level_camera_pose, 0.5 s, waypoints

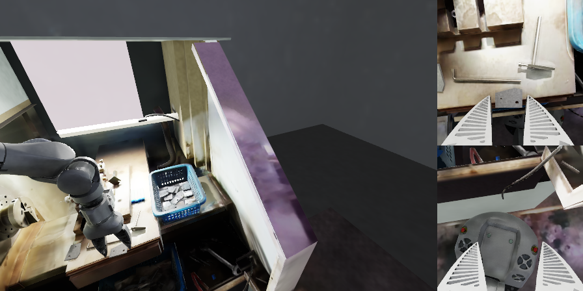R 88 854 147, -6 98 20, 96 0 27, 119. L -363 628 359, 0 100 0, 95 0 31, 68. Base. Camera 647, 0 50 87, 100 1 0
R522713287494598520596500527119 L409657340500600500595500531068 B500500500

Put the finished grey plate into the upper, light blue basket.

L409658340500600500595500531068
